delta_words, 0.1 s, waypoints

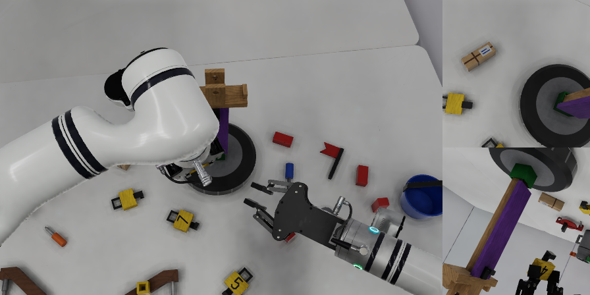R 55 602 233, -84 18 51, -39 46 -80, 20. L -38 613 290, 3 96 26, 89 -15 44, 35. Camera 799, 0 89 46, 100 0 0

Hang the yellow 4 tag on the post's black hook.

R right 30 up 38 near 10 tipaway 13 ccw 10 tipright 4 close 1 L right 8 up 7 away 3 tipaway 9 cw 20 tipleft 5 close 10
